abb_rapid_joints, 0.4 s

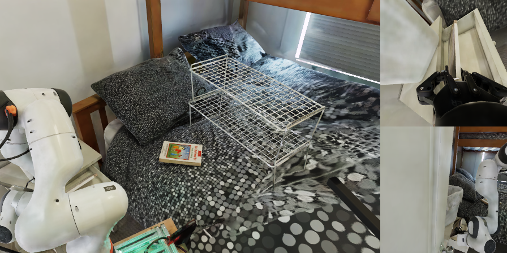R joints -1 48 27 -136 -127 106 41, -109 481 -86, 43 73 -53, 29 -67 -69, 34. Camera 67 -483 923, 36 70 -61, 89 -46 0
MoveAbsJ [-0.5,48.0,27.1,-136.2,-127.0,106.4,40.9], vmax, fine, tool0;
g_MoveTo 33.9;

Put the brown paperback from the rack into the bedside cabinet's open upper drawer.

MoveAbsJ [-0.8,48.1,27.0,-135.6,-125.3,108.6,37.6], vmax, fine, tool0;
g_MoveTo 33.4;
